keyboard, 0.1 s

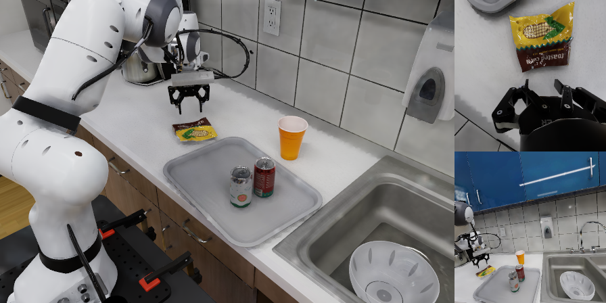R -131 680 1200, 0 100 0, -98 0 -20, 70. Camera 724, 0 58 81, 100 0 0

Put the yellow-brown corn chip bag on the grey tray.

> f7 s3
